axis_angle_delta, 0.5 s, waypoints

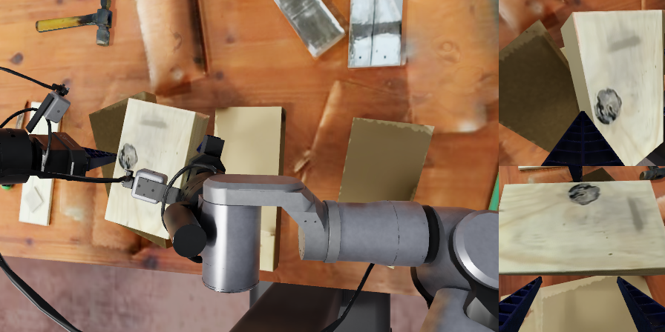R 300 102 147, 17 62 -77, 97 -26 0, 103. L 341 258 149, 7 -49 -87, -39 -82 43, 0. Camera 322 -210 804, 0 30 -95, 1 -95 -30

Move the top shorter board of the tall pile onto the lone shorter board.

right position: -0.2 -2.4 0.9; rotation: 0.54 0.20 0.81 0.4; gripper: 10.3
left position: -1.0 -4.8 0.3; rotation: -0.77 0.07 -0.64 2.4
